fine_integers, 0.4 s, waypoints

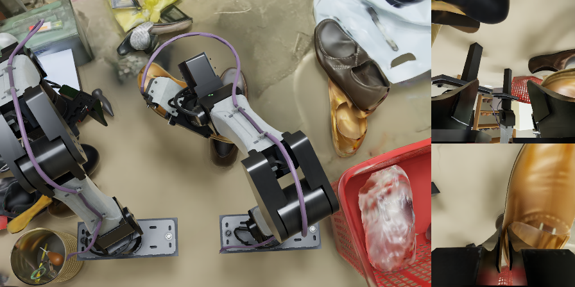R 237 1 208, 16 44 -89, 93 -37 -1, 8. L 216 228 220, -21 -21 -95, 84 -55 -6, 86. Camera -80 -31 1245, 26 -1 -97, -5 -100 0
23670,92,20769,-23197,-15745,-5601,770,21568,22822,22012,26507,14503,-4444,8644

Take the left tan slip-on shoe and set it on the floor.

23671,91,20769,-23197,-15746,-5603,0,33387,11086,24020,25089,14547,-6488,8700
